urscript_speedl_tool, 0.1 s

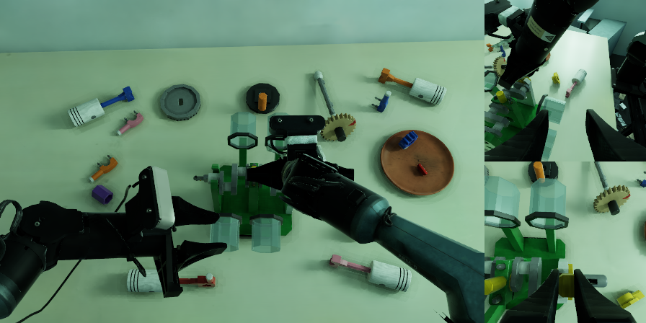R 85 702 327, 4 87 49, 100 -3 -3, 15. L -49 610 188, 87 46 16, 23 -11 -97, 41. Camera 855, -1 90 44, 100 1 0

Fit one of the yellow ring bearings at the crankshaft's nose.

speedl(in_tool([0.002, 0.015, -0.002, -0.12, 0.01, -0.03]), a=5) # right
rq_move(255) # right
speedl(in_tool([0.000, 0.000, 0.000, 0.00, 0.00, 0.00]), a=5) # left
rq_move(151) # left
